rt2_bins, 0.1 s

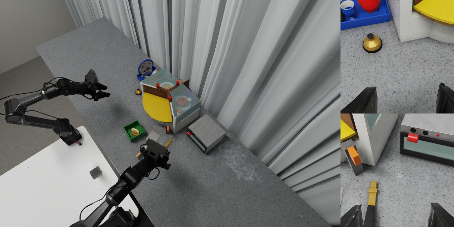R 307 -229 207, 77 24 -59, 30 -96 -1, 49. L 286 247 196, 76 -19 -62, -24 -97 0, 49. Camera 111 -516 1065, 34 41 -84, 77 -64 0

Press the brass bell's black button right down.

0 128 128 128 128 128 128 128 128 128 128 128 128 128 126
